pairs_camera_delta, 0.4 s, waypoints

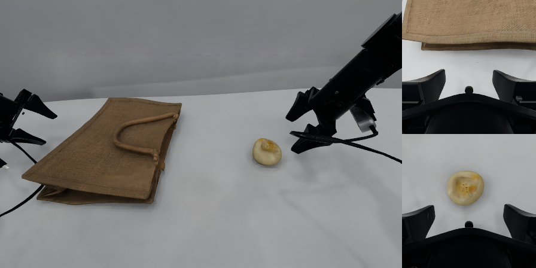R 217 -7 465, -40 61 69, 20 -67 71, 100. L -419 -16 545, 51 44 74, 3 85 -52, 77. Camera 393, -5 -77 -63

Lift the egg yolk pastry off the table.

R: position x=+2 y=+8 z=+11 rotation rx=-3.7 ry=+1.8 rz=+2.4 | L: grip=-1
